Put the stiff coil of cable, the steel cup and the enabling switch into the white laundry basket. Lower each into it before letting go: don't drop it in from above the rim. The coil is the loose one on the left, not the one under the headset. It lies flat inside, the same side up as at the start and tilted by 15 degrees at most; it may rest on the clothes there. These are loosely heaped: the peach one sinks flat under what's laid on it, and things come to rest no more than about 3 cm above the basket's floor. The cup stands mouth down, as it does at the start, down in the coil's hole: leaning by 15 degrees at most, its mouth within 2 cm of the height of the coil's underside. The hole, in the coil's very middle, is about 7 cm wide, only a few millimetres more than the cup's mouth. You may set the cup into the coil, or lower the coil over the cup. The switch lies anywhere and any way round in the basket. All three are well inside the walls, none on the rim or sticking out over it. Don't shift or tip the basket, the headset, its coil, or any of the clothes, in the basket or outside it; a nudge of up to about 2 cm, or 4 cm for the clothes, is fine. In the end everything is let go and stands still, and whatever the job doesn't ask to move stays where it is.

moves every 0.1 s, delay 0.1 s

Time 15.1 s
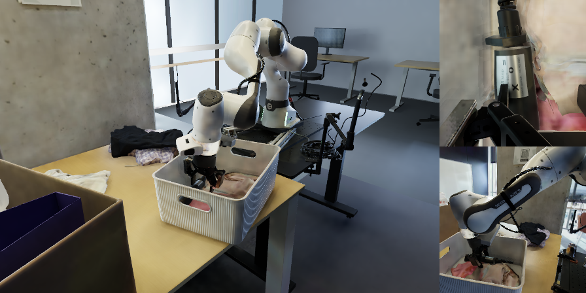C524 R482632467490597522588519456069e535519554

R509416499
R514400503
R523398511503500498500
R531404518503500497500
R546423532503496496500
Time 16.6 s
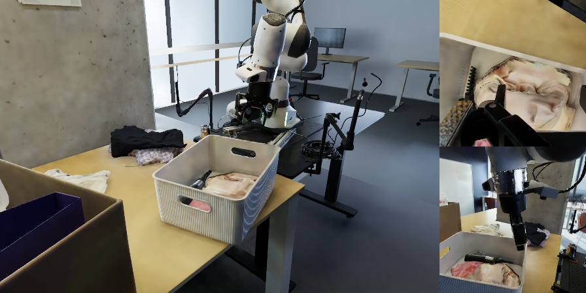C524 R532584500489597522598514484074e562469593

R572478577499480497500
R572479576499479497500
R571481574499479497500
R571483572498478497500
R571485571498478497500
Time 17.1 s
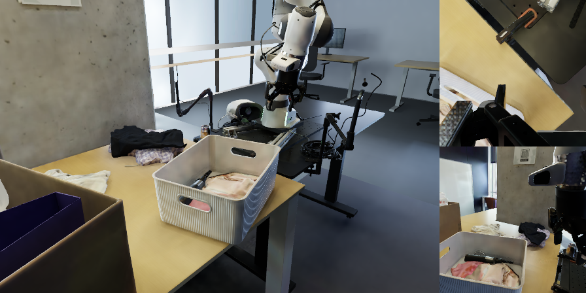C524 R560579523489597520599510508074e577463618

R571487570499478497500
R571488569499478497500
R572490567500479497500
R572492565500479497500
R572495562501480497500
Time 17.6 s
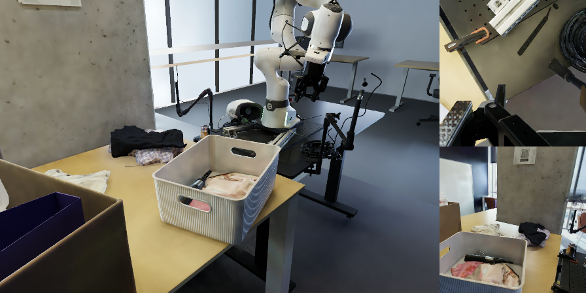C524 R589577543488598516594506533074e583466642

R572497560501480497500
R569502556501481497500
R567505554501482498500
R555520546501484498505
R545532538501486498505
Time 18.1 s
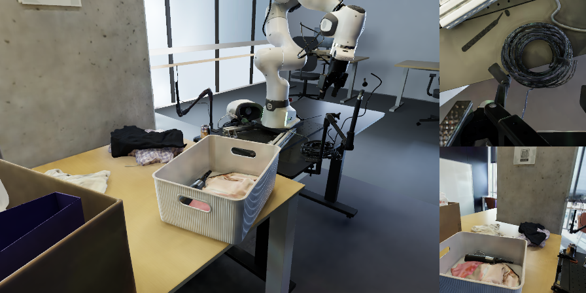C524 R618579561488598513583503555075e580469654

R529555524501487498500
R518572515502488498500
R510582510503490498500
R507585508505491498500
R505575507505494498500
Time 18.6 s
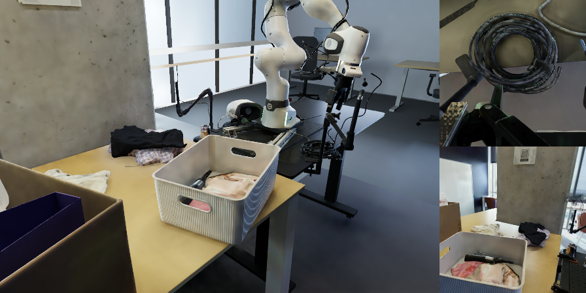C524 R625602566488599508575504566079e582467643

R504564504505496499500
R504547503505499499500
R505535502504500499500
R504520502
R504509501
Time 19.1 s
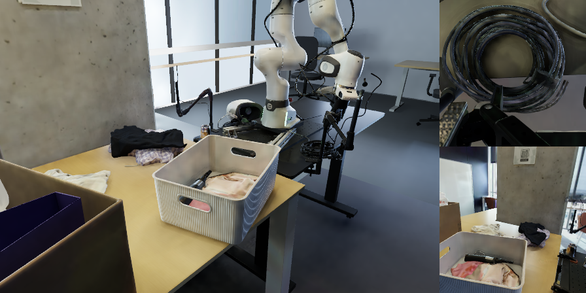C524 R625621568490599512573500568079e587464619

R503502499
R502498498
R500497498
R499498498
R499498498
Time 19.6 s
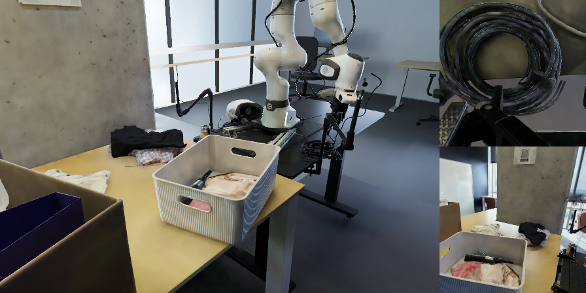C524 R627622568491599513573498568079e587464614

R499498498
R499498498
R499498498
R498498497
R498498498
R498498499
R498498499
R498498500
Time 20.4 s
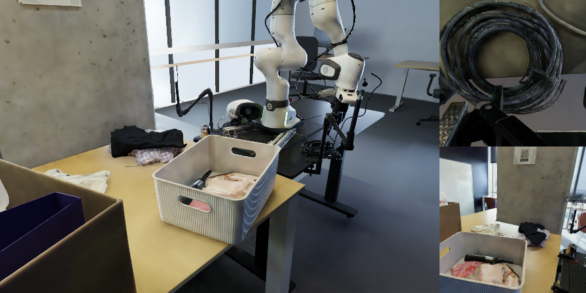C524 R627622568490599512573499568079e587464614

R498498499
R498498500
R498498500
R498498500
R498498500
R498498500
R498498500
R498498499
R498498500
R498498500
R497499500
R497499500
R497503506502500503500
R498507513503500505500
